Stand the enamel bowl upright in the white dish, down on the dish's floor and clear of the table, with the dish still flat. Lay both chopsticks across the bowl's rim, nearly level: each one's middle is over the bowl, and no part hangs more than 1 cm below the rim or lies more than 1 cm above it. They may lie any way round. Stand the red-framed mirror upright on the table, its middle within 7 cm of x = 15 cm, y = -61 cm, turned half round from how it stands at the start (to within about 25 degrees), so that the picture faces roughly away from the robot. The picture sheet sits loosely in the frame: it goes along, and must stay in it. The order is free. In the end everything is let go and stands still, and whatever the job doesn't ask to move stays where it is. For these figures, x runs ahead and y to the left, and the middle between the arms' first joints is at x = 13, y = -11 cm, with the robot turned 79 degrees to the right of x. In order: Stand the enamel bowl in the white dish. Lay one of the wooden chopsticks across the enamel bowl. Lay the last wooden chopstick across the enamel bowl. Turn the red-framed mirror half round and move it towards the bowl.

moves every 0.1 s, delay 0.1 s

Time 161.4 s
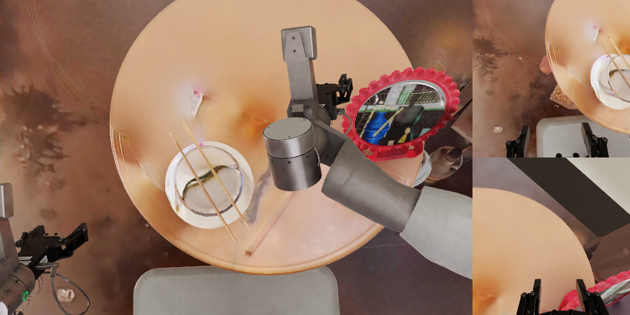C578 R546745341531567567593465491052e589692252 L435752275517582555597477504069e378645198

R549484498505522496509e450540441
R537498494504518497505
R519501499505512497500
R512501501504509497500e478505492
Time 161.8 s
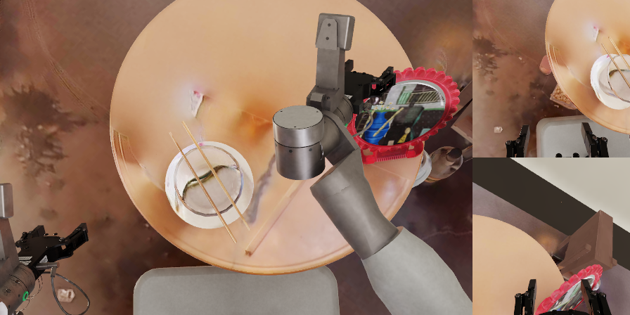C578 R561739341552558563585460466060e574704236 L435752275517582555597477504069e378645198

R507500500502506499500e481504492
R504505499502506499500
R505507499503507498500
R505507500503506497500
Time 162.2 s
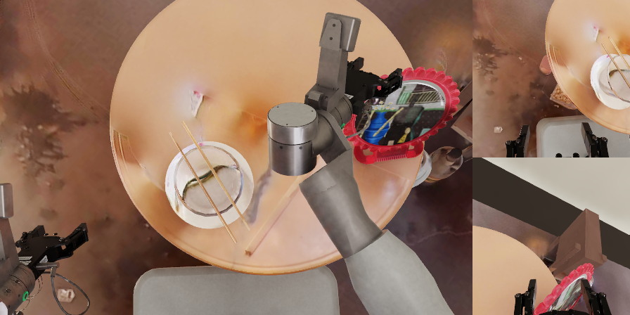C578 R564740341560554560580460456060e567705234 L435752275517582555597477504069e378645198

R504505501504506497500e480501496
R503503500502504498500e481501494
R501507498501505499500
R504506499504507498500
